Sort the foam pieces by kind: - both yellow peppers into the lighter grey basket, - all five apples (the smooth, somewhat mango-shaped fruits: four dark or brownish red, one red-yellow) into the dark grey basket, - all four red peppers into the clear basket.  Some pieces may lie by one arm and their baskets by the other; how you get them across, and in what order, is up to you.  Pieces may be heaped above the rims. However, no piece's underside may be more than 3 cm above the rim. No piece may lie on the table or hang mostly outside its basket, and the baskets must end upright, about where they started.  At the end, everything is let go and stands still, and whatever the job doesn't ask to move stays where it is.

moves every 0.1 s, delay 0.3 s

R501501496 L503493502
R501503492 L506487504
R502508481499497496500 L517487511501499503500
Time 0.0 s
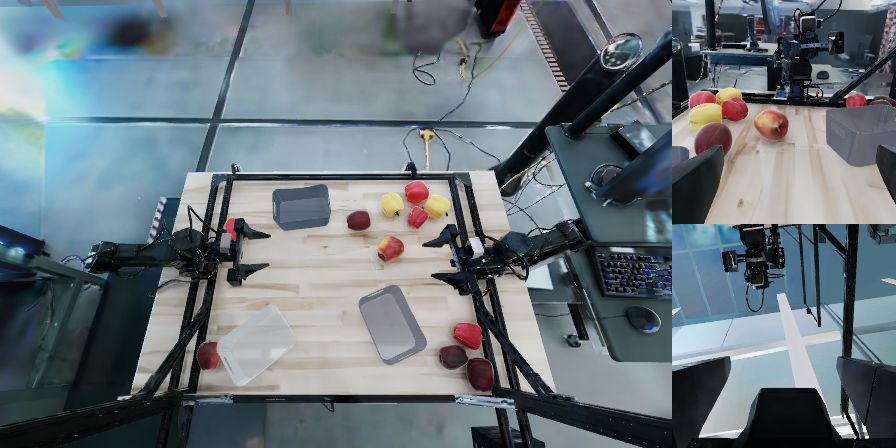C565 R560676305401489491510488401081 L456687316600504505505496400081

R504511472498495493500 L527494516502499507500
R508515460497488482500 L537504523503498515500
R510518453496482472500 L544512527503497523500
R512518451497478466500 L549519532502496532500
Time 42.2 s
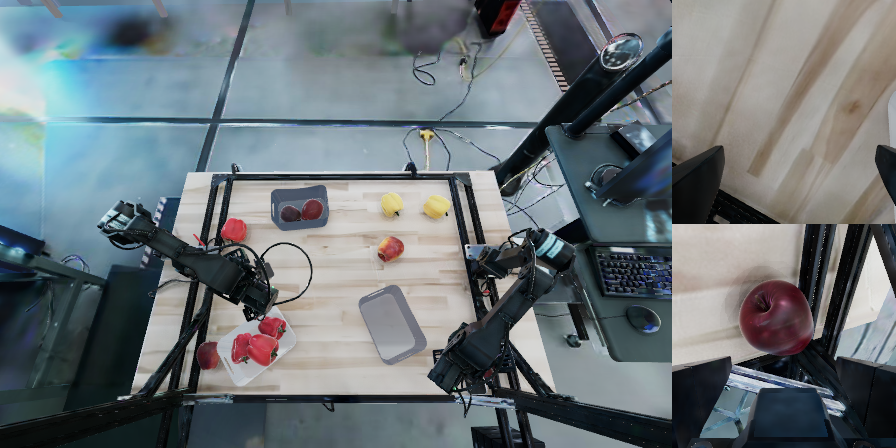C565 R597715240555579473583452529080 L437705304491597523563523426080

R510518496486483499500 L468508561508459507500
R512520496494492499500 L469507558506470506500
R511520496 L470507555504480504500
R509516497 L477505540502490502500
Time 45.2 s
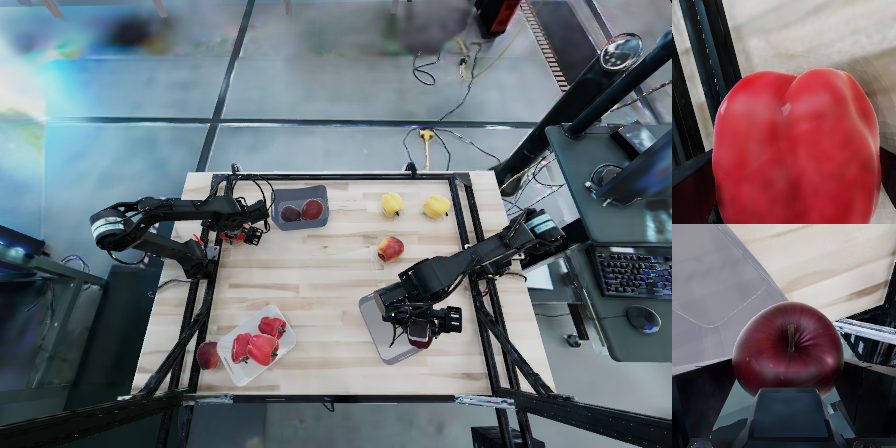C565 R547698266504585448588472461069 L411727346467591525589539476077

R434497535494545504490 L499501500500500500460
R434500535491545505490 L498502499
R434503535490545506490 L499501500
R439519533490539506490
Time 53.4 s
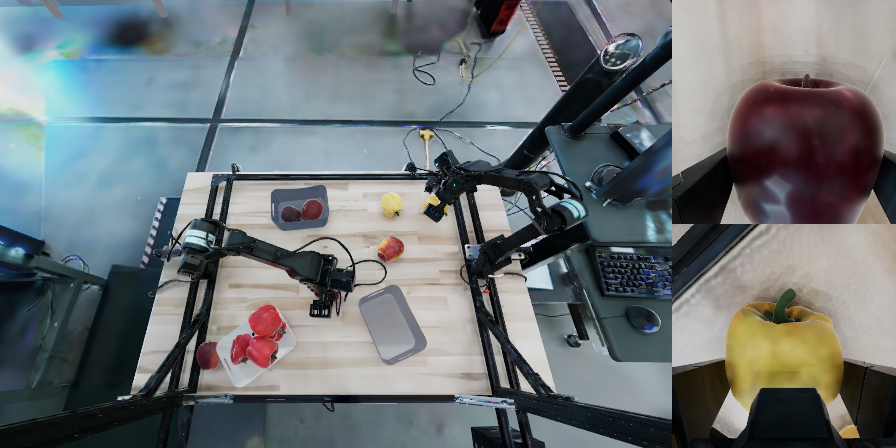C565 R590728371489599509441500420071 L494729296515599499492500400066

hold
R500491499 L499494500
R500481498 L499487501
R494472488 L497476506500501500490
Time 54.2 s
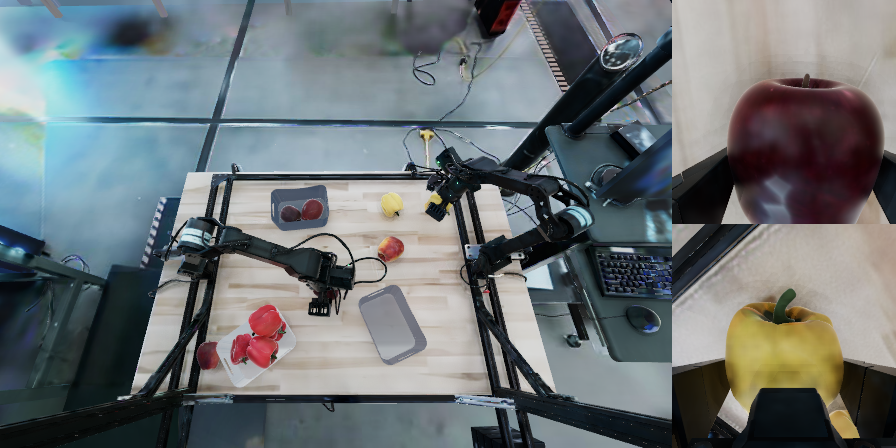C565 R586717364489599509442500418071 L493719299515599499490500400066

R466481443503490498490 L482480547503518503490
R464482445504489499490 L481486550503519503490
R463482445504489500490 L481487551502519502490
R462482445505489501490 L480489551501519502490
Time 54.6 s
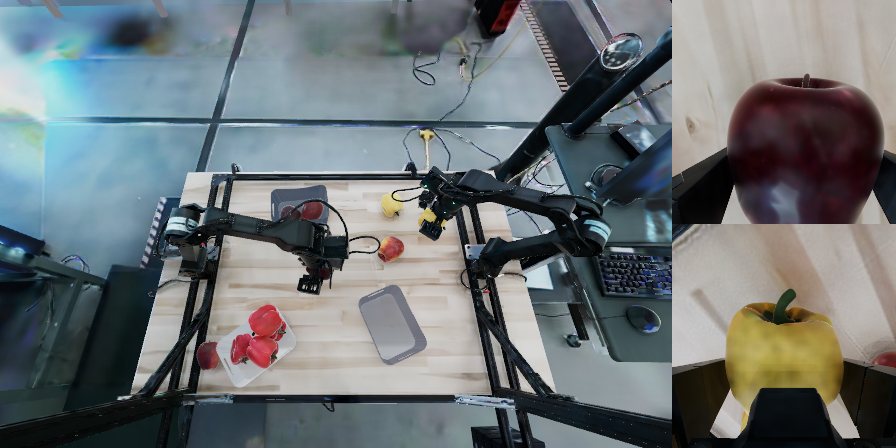C565 R575710344491599510451505413071 L487710314511599499474502404066

R462483445505489501490 L480489551501520502490
R463484444505489503490 L481489551500520502490
R464485443505489504490 L481489551500519502490
R465486442504489506490 L480490551500519501490
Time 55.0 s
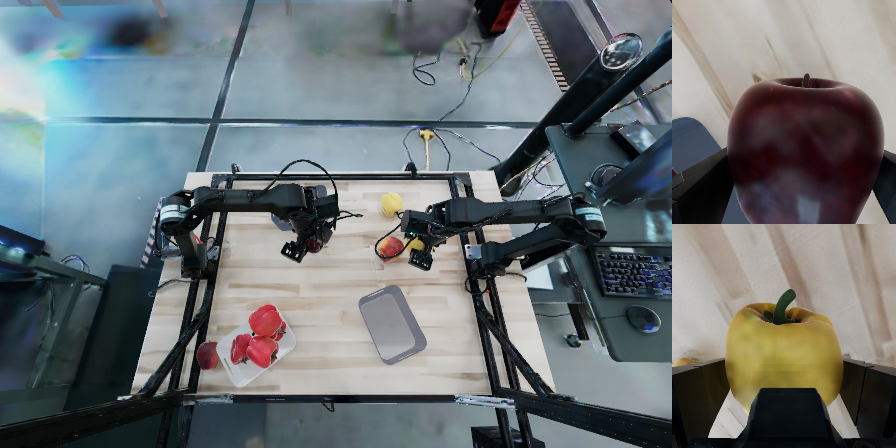C565 R560704321489598515466511407071 L479705335508600497449502414066

R465487442503489507490 L481492551499519500490
R466494442502491506490 L482499550499516500490
R466502442501492505490 L482505550500514500490
R473520456500495504490 L487516538500509500490
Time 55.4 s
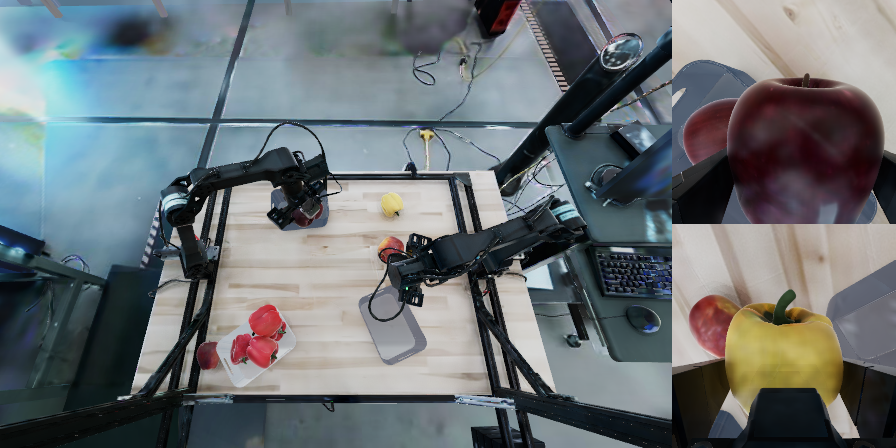C565 R546699298480596518480514403071 L472701356506600494428500430066

R481534469500497503490 L491522526499505499490
R491546486 L496526513
R496548495 L499524505
R499538500 L500520501
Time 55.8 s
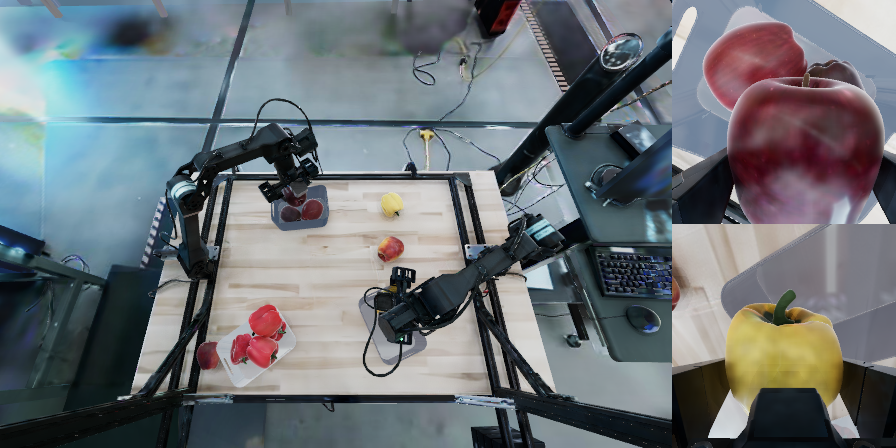C565 R536706280474595518488515402071 L466706371505599491419499441066

R499527500 L500518500
R499518499 L500515500
R499516499 L500513500
R499508500 L500507501
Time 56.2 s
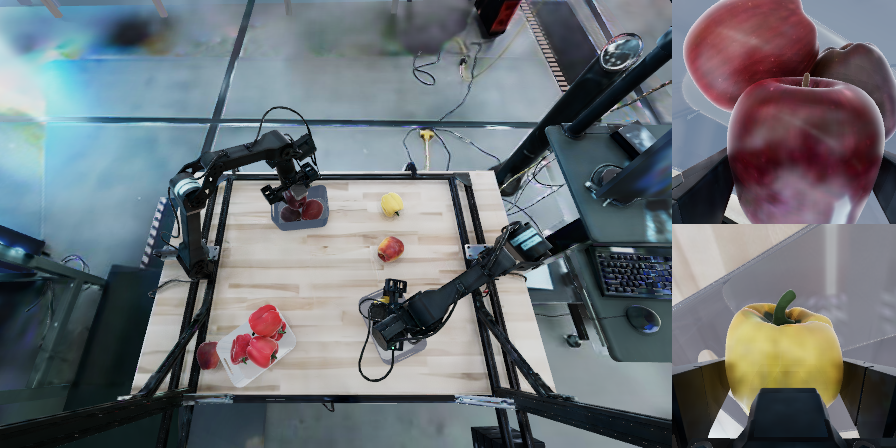C565 R535722278474595518488515402071 L466714373505599491419499442066

R500503501 L500503500
R500500500
hold
hold
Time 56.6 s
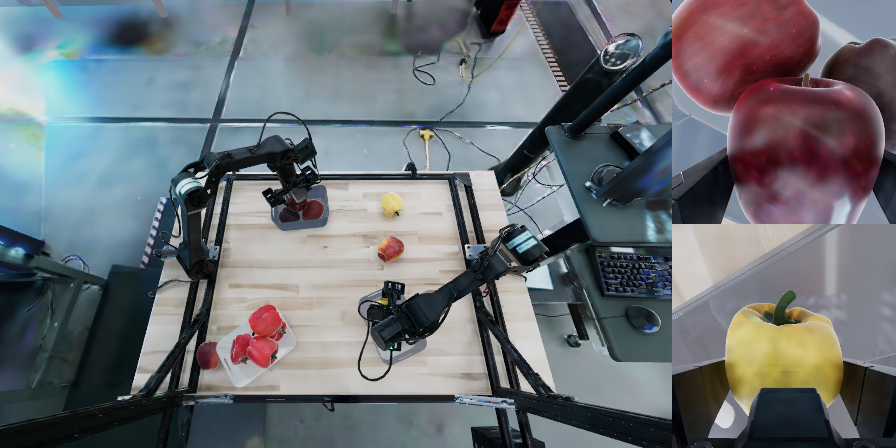C565 R535726278473595518488515402071 L466718373506599491419499441066

hold
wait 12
R500500500500500500514 L499501500500500500514
R500500500500500500511 L499500500501500501511
R500496499500500500509 L499492499500501501509
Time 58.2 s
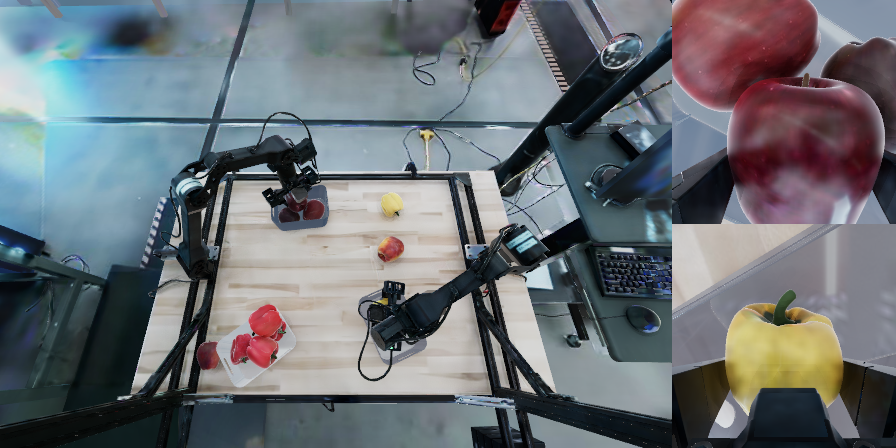C565 R535726278473595518488515402071 L466718373506599491419499441066

R500492499 L500482500
R501482498 L499472493500500499505
R501476498 L498467486500500499505
R501467499 L494474465499498500500
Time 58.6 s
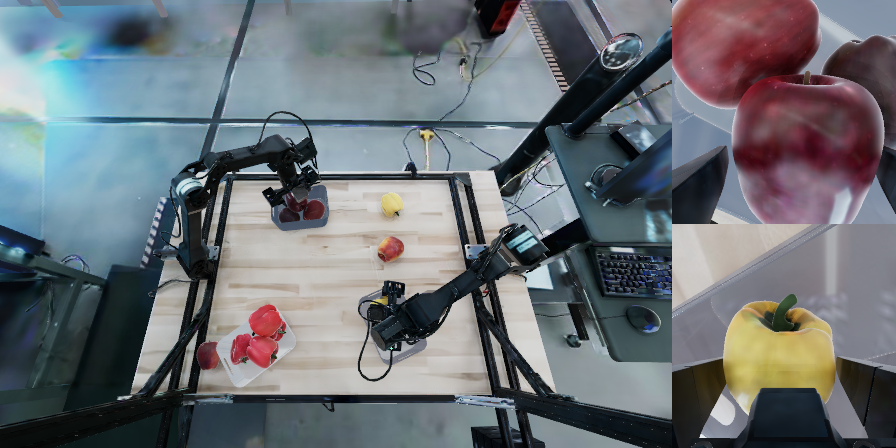C565 R535724278473595518488515402080 L466713372505599491419499442076

R502463500 L491482447498496501500
R504465515499504500500 L489493435497493502500
R506471528499506499500 L489497434497490502500
R508482542499510498500 L487499432496487503500
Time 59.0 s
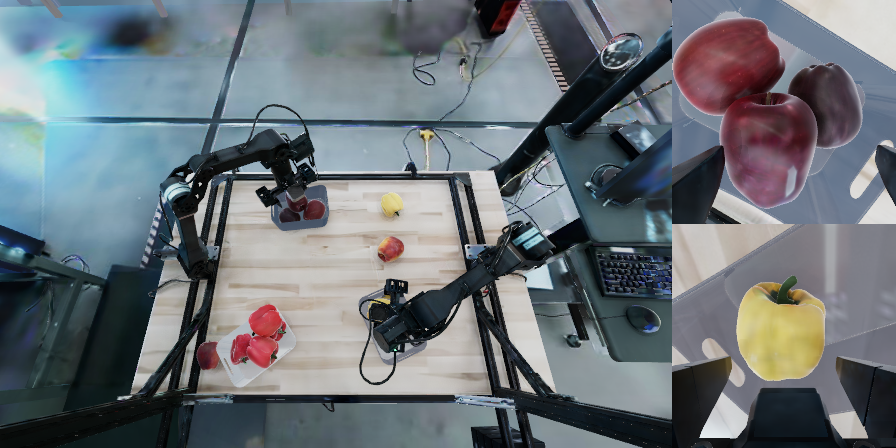C565 R535712278473595518488515402080 L464704360505599490420498440080

R508489550498514498500 L487499433496486504500
R509498555497518497500 L485500433496485505500
R509501556496520497500 L482500433496485506500
R509503555496521498500 L479500434497485507500
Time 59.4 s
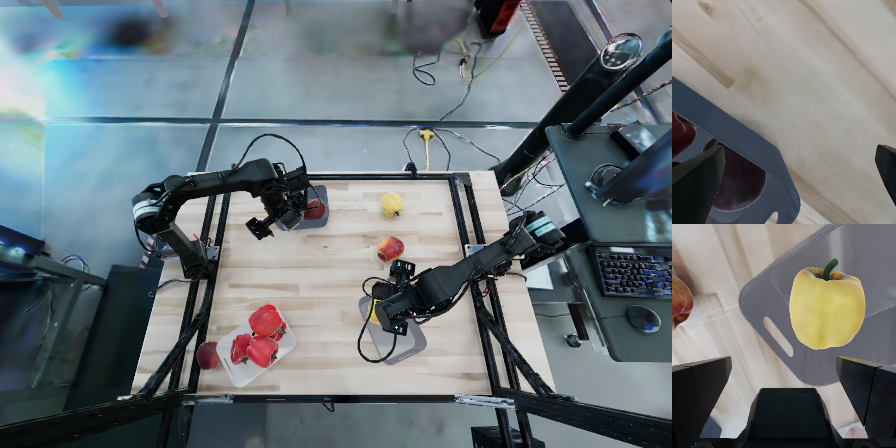C565 R537703293477595520475514404080 L459703334502599487431492428080

R509504554496521499500 L476499435498485508500
R509504555495521499500 L472499437499486508500
R508504555495521499500 L468499440500486508500
R508503555496521500500 L465500441502485509500
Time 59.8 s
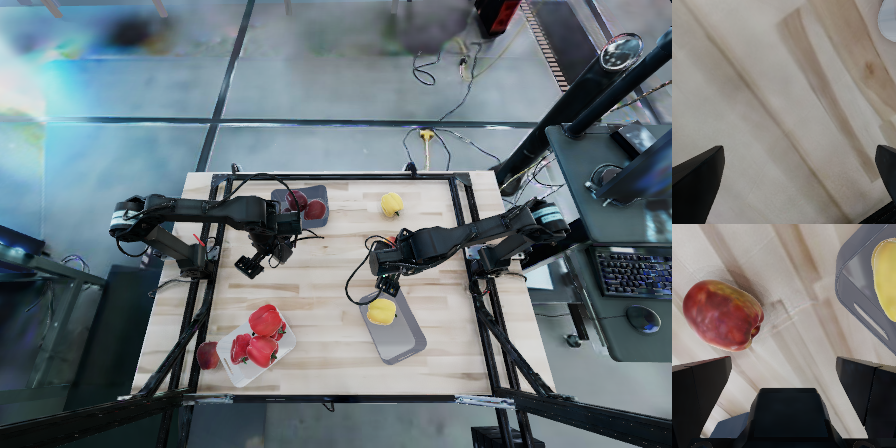C565 R541704315485597520449510415080 L451702307496599485448485416080

R508504554496521500500 L463499442503485509500
R508503554496520501500 L461499444504485509500
R507503555496520501500 L460499445505486508500
R508503555496518501500 L459500446505488507500
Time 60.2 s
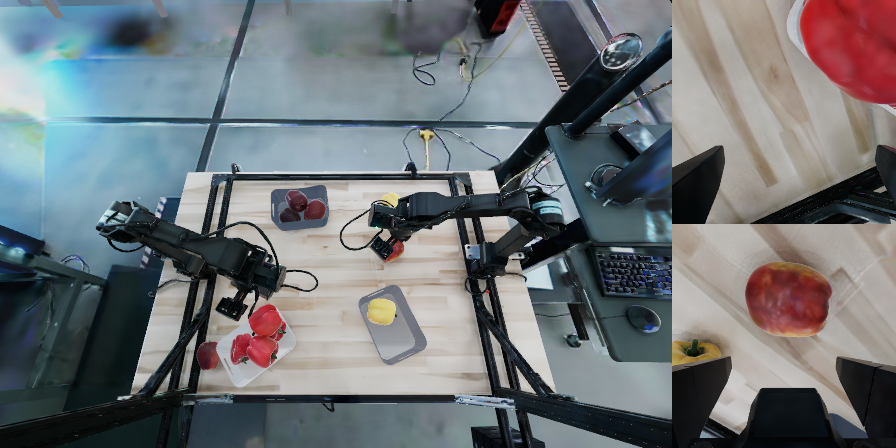C565 R544705338491598518425505434080 L437702283488598486468483407080

R507503555497516501500 L457501446504490505500
R508503550498510501500 L462508453503493503500
R506502545499506501500 L467515459502496502500
R504502532 L480520475
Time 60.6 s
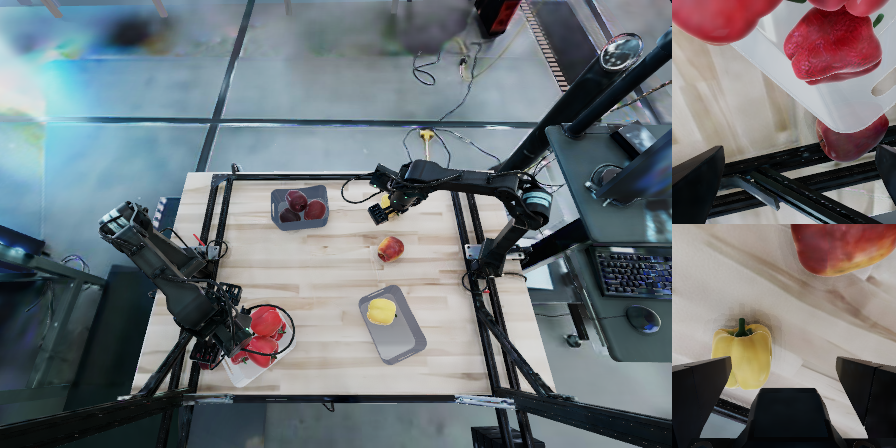C565 R548707363494599514410501457080 L419703258481598491487489401080

R503501522 L490521488
R501502509 L498513497
R500500503 L500504498
hold
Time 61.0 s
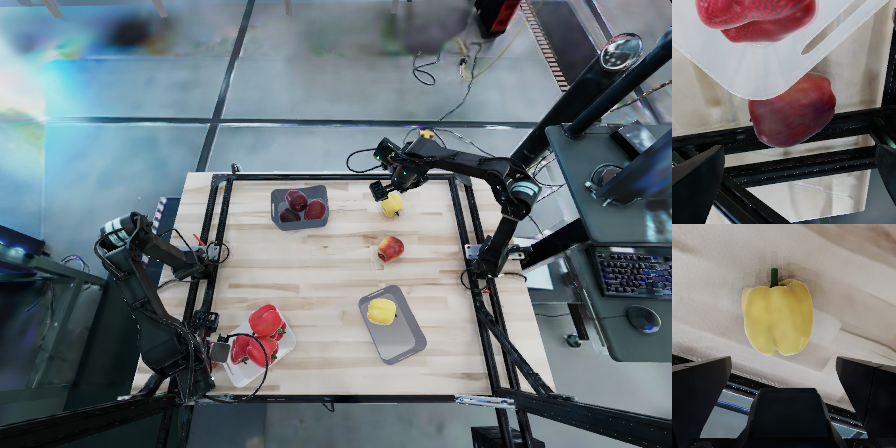C565 R550707375494599514408500460080 L412710249481598492489490401080

hold
hold
hold
hold
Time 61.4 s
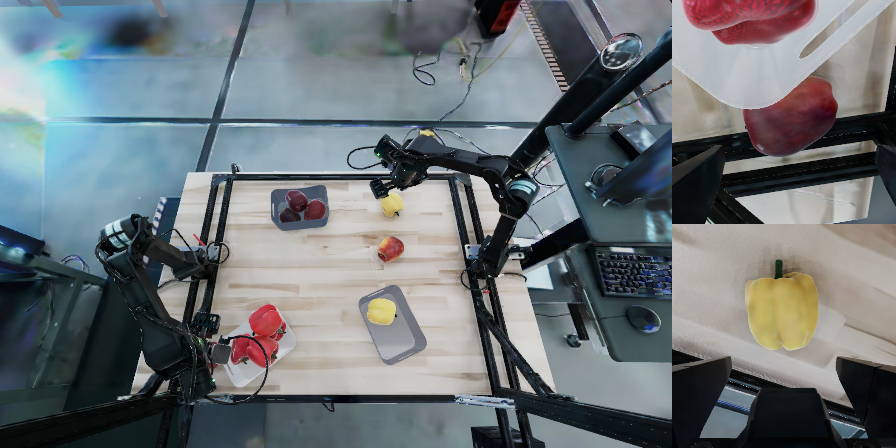C565 R550708375494599514409500459080 L412710249481598492489490401080

R501510498 L498509500501500499500
R502520496 L496519500503499498500
R502530495 L496526500504499498500
R501535496 L497527500505499497500
R501532497 L496525499503500498500
R501526499 L497523499
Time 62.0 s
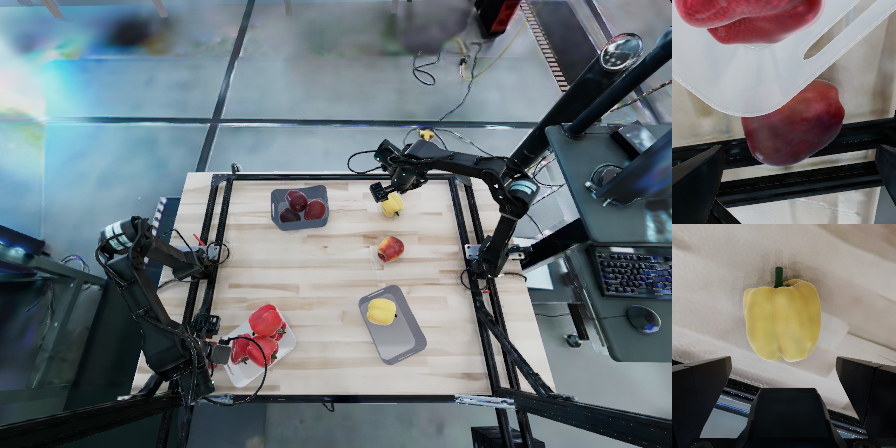C565 R550714374494599514409500460080 L410716249483598495490493401080

R500519501 L498518499
R499516501 L498515500
R499511501500500500460 L498509500500500500460
R499506500500500500460 L499506500500500500460
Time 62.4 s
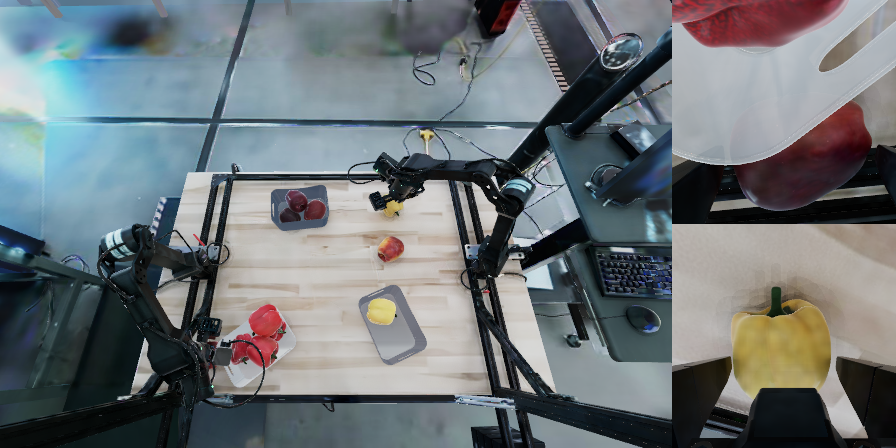C565 R550725373494599513409500460080 L409725249485599498490497401080

R500503500500500499460 L499503499500500500460
R501501500500500500460 L499502501500499500460
R500500500500500500460 L500500500500500500460
R500501499500500500460 L500501500500500500460
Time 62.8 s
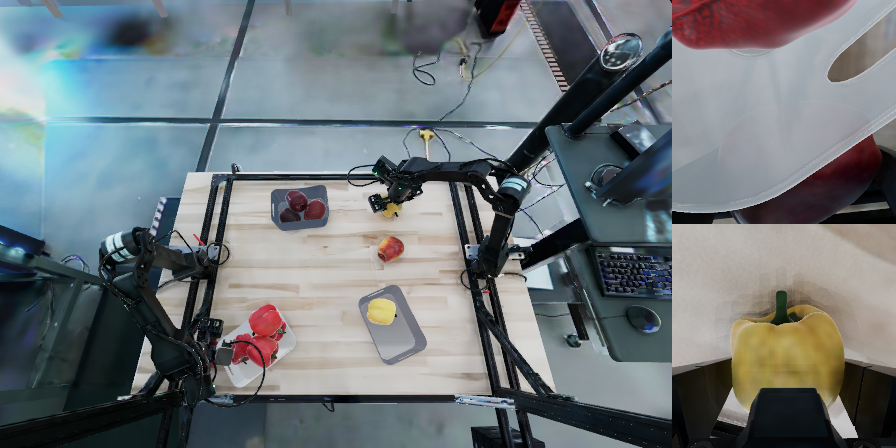C565 R550728374494599513408500460069 L409728249485599498489496401073

hold
hold
hold
hold
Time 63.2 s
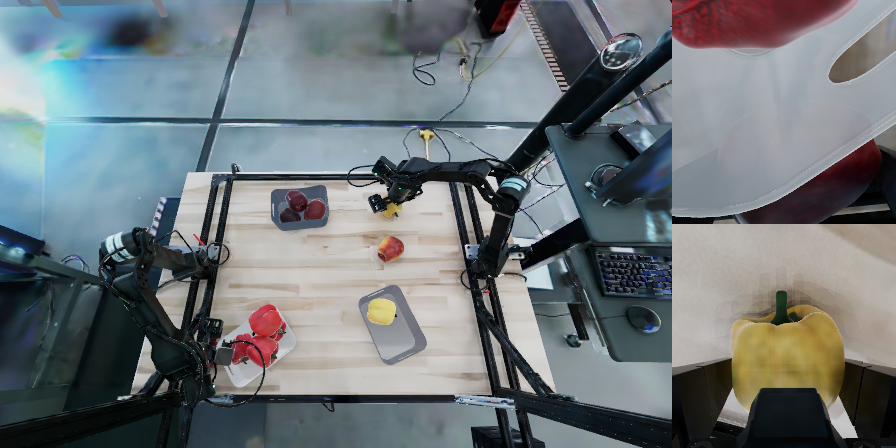C565 R550728374494599514408500460069 L409728249485599498490496401073

R501492499 L501489499
R500484499 L502479498
R501470490500497500490 L504466495
R503462481500495501490 L505460495
R506465463499487501490 L507455496
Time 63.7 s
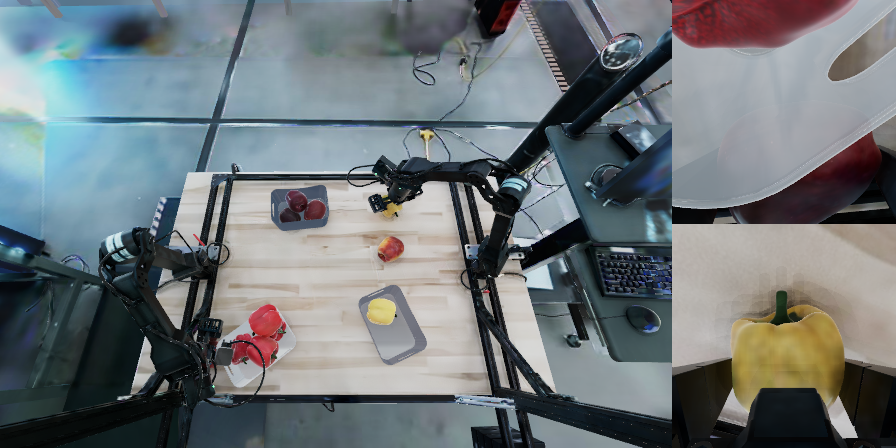C565 R551725373494599513408500460069 L409725250484599500490498400073

R507471451498480501490 L508455500
R508480442497470501490 L513461508
R510486440497464501490 L517469517498500499490
R509490439497460501490 L527479535497500498490
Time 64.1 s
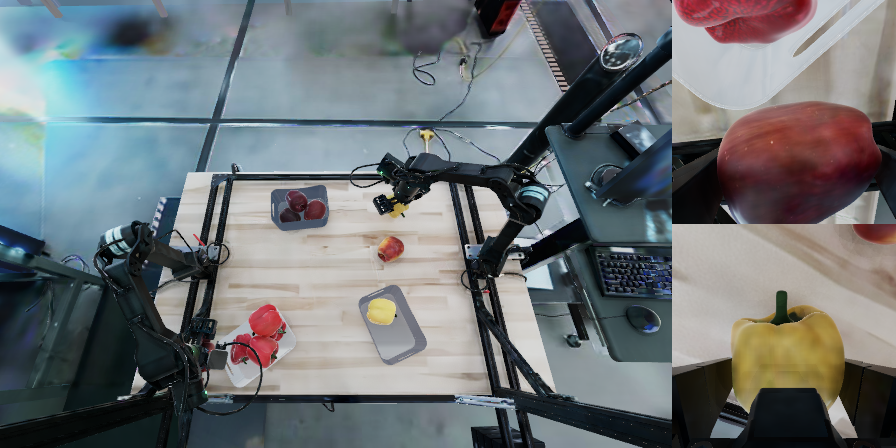C565 R553711357491599510419499441069 L412706248485599498490497401073

R507491439497459502490 L535484547497500497490
R504491439497458502490 L538492557497501496490
R503491439497458503490 L539497559496501495490
R500491438497458503490 L537500563496501494490
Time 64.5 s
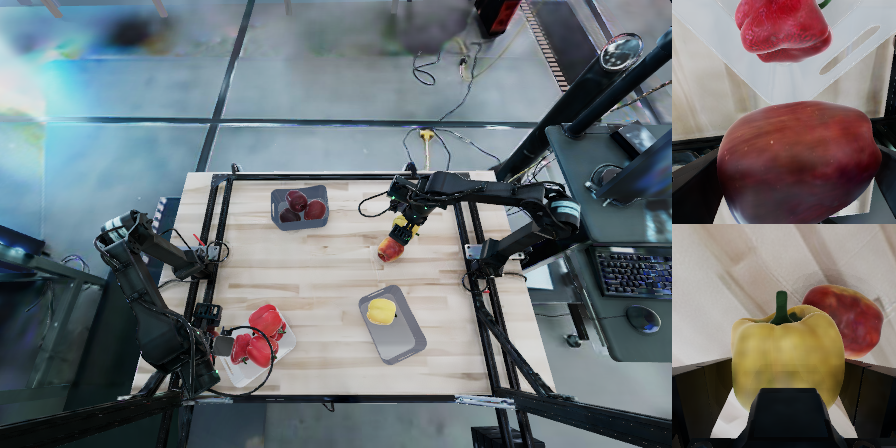C565 R556706332486599499462494408069 L424698262487599494490493401073

R497491438497458503490 L536499564497501493490
R494490439497459503490 L532499565498501492490
R492490439496459504490 L531499567499501492490
R489490440496458504490 L526499569501501493490
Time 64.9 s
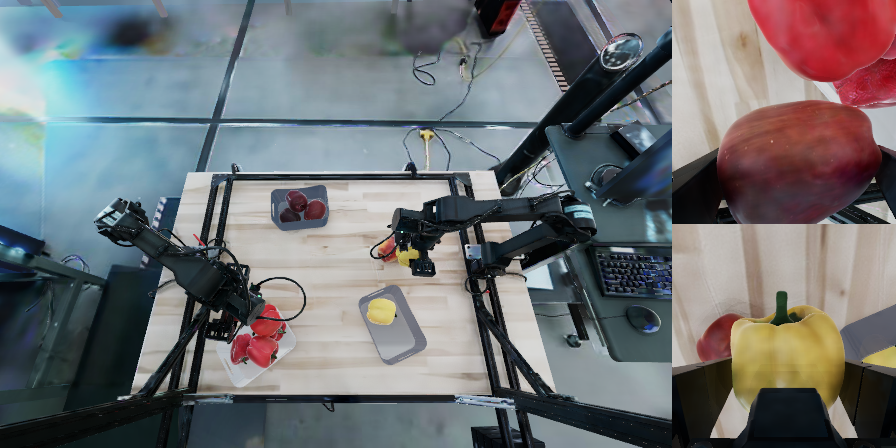C565 R556703310487598487513489401069 L437697284493599489489488401073

R486490440496458504490 L522498570502501493490
R484492440496461504490 L518498571503501494490
R484494439495464504490 L515499572504501494490
R485504443496473503490 L511499572505501495490
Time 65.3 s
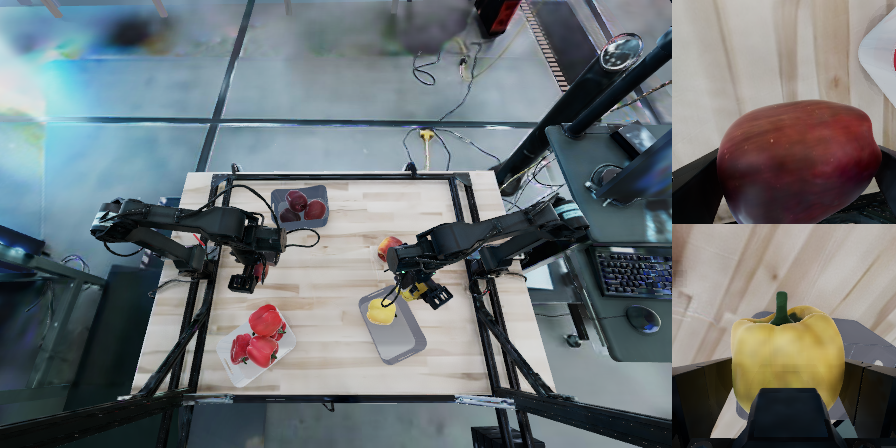C565 R550699283494597474570486430069 L448697315503599489486489402073

R485511446497480503490 L509498573506501496490
R490527463499489501490 L507502573505501498490
R492537477499494501490 L507506573505501498490
R496542491 L506518562504501499490
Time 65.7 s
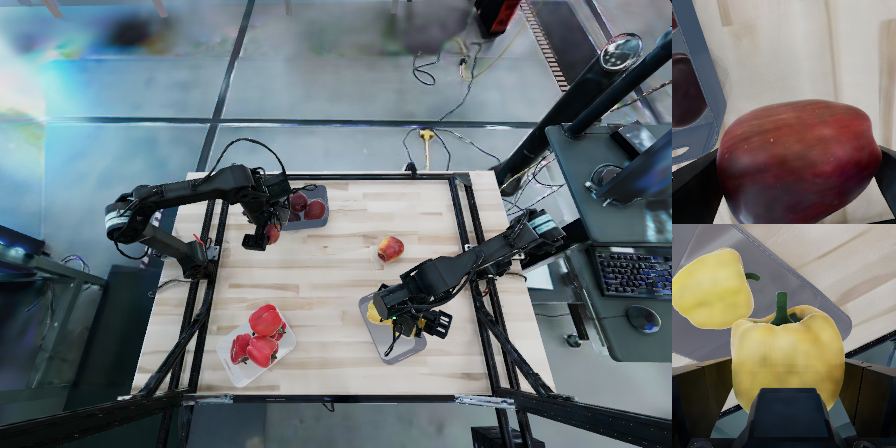C565 R545703261501595469590486459069 L452697344509599494485495401073

R498539497 L505529550
R500530499 L503530528
R500522499 L502525512
R499516500 L501520502
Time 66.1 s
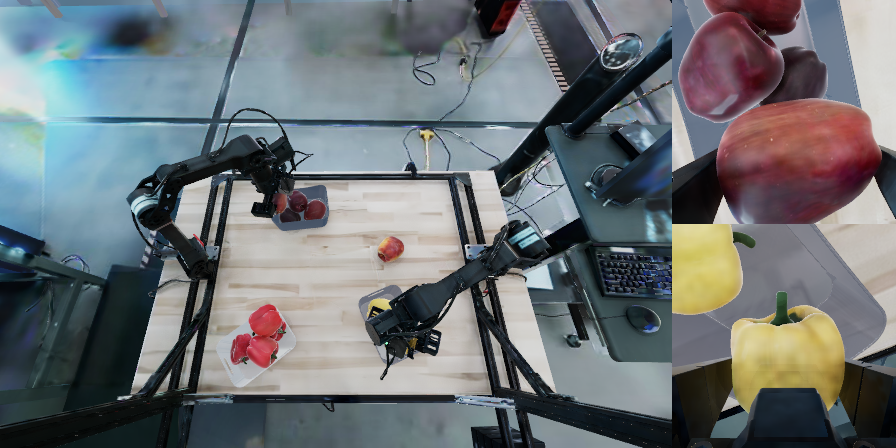C565 R544717257502595468592485462069 L454705365509600497483499401073

R499514499 L500518501
R499507499 L501509501
R500502500 L501503500
hold
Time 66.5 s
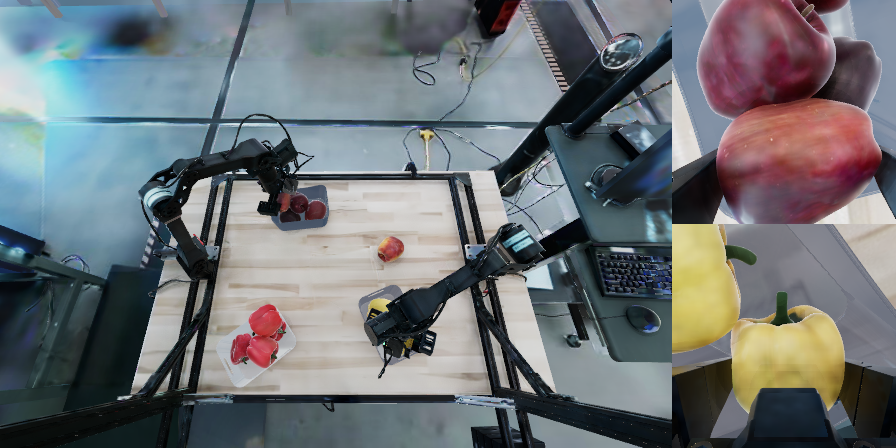C565 R544724257502595468592485462069 L454714368509600498484499401073

hold
hold
hold
R500500500500500500514 L500500501501499499514
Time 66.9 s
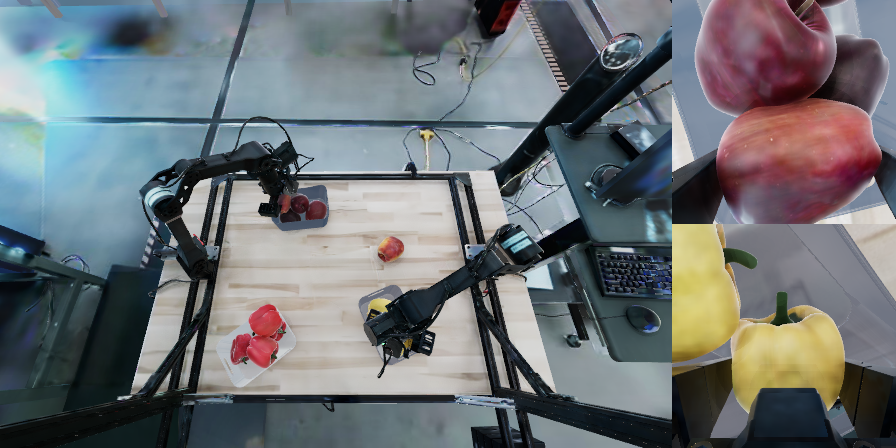C565 R544725257502595468592486462069 L454714368509600498483499401073

R500500500500500500511 L500500500500500500508
R499497500500500500509 L499490499500500500507
R499494501 L500479500
R498483501 L507472496
R498475502 L515469492
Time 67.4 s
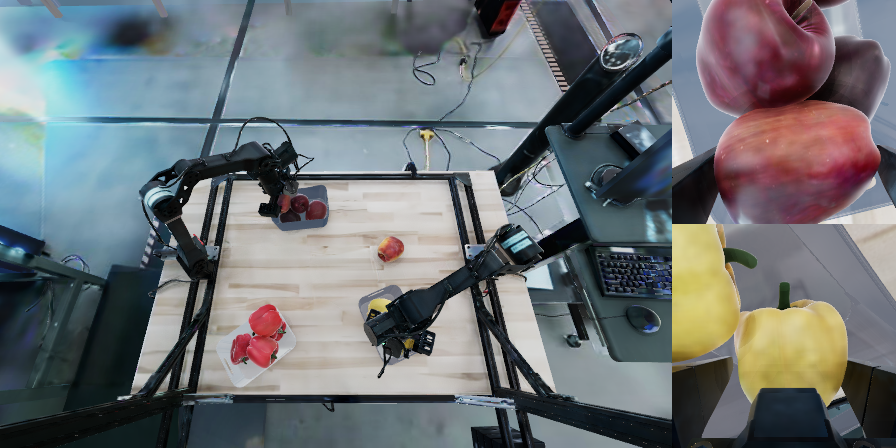C565 R544725257502595468592485462078 L454714368510599498484499401080

R501469504500500501500 L535479482504496498500
R503467506501500502500 L551491474507493496500
R515468514503498505500 L561501470509489492500
R525468520505497509500 L564504469510486488500
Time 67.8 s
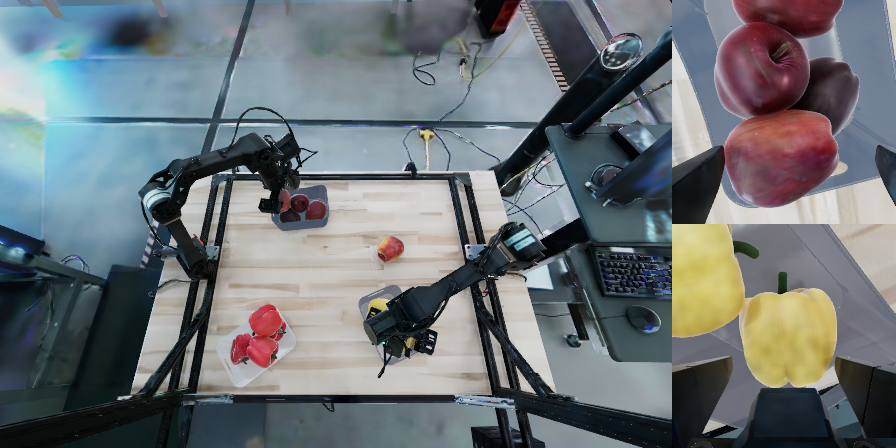C565 R544716258502595468592486462078 L461703365511599499485501401080

R534473524507497511500 L564507469509484485500
R537475526509497513500 L563508469507484483500
R539478526508497513500 L563507469504485480500
R538479527507498512500 L562508468501485478500
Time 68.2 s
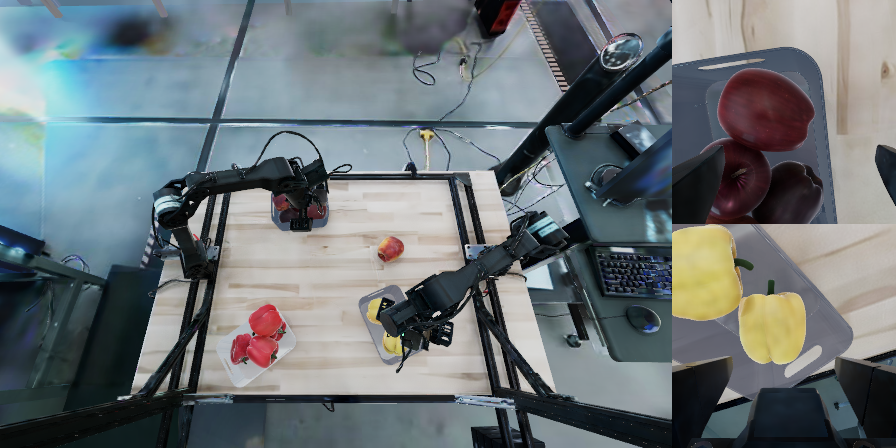C565 R552703264493596474594498465078 L486705351523596516504515401080

R532483523505499509500 L563507468498486477500
R526487518503500505500 L563507469495486476500
R516492511 L560506469494490481500
R509495506 L557506470495493486500
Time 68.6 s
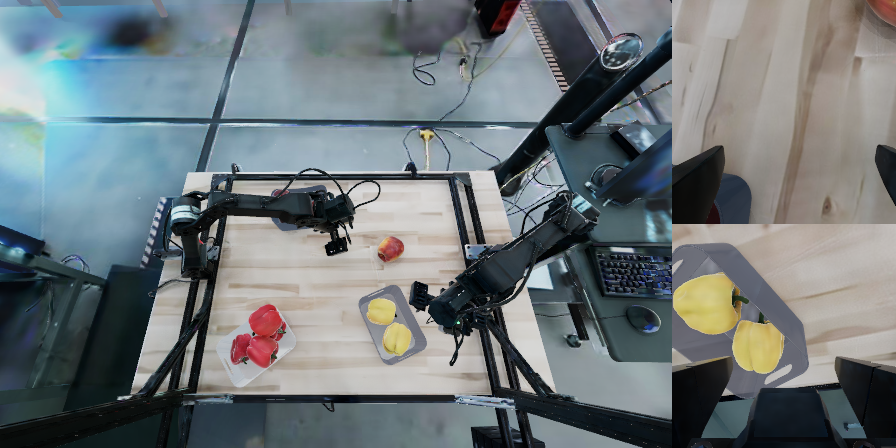C565 R567694274478596483594517470078 L511710339545585526529514405080

R503498502 L544503477497496492500
L530502485498498496500
L514500494
L504500498
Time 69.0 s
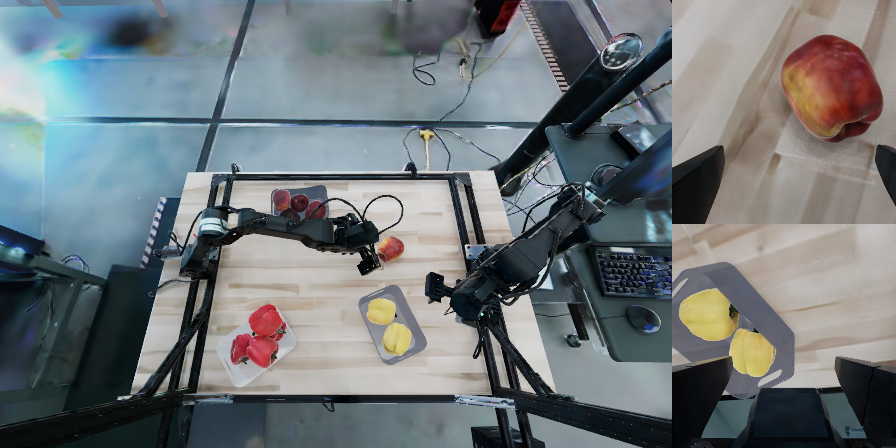C565 R572692277476596483594518470078 L533713327559576527540501408080

hold
hold
L501498501
hold
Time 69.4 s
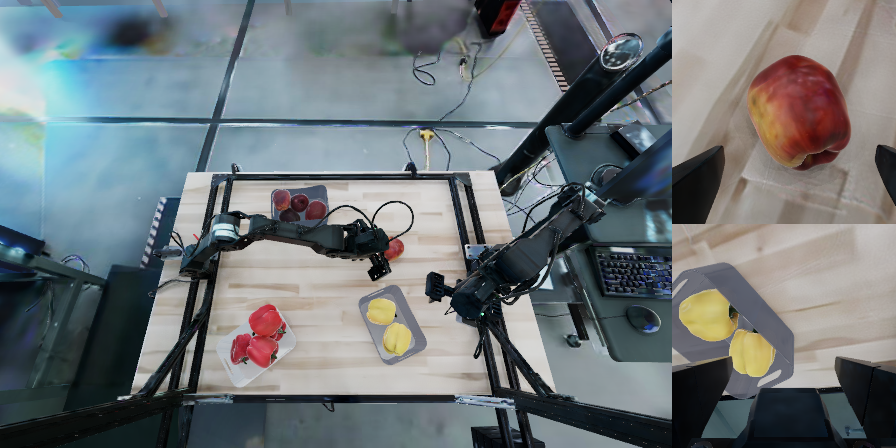C565 R572692277476596483594518470078 L537713326559576527541500409080

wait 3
L506506502
L512513503
L517520505
L519523507
L517520507
L515517505
L511513505
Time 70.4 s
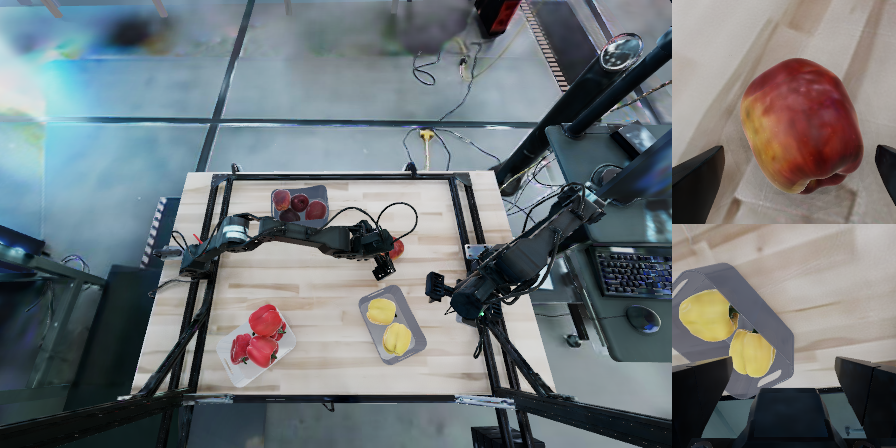C565 R572692277476596483594518470078 L543722328559576527542500409080

L509511504
L506507502500500500460
L504505501500501500460
L501503500500501500460
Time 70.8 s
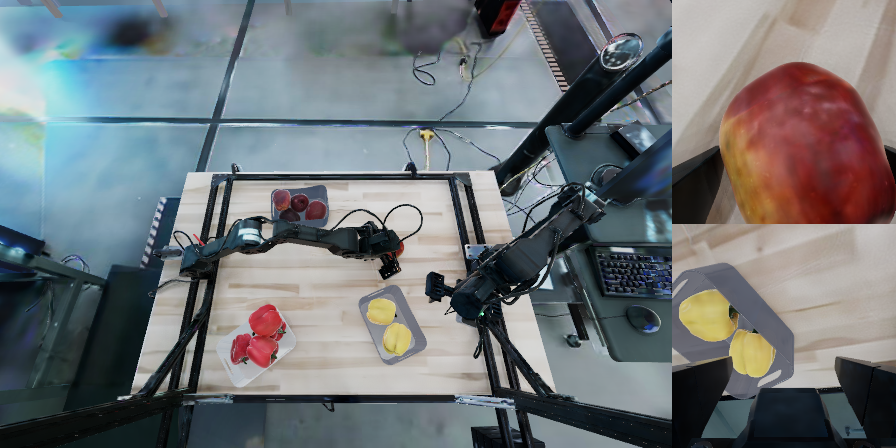C565 R572692277476596483594518470078 L547727330559576527541500409080

L500502500500500500460
L500501500500500500460
L500501500500500500460
hold
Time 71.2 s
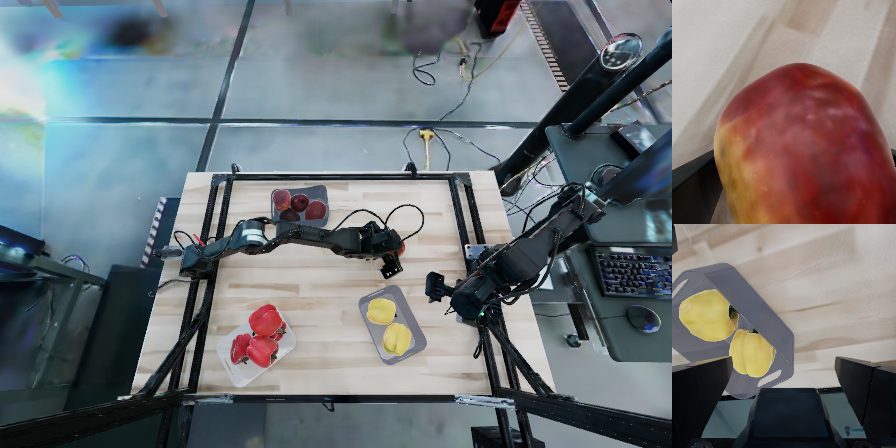C565 R572692277476596483594518470078 L548727330560576527541500409076

L497492498
L494483499
L484469504500501502490
L475460509501502503490
L461463521501504506490
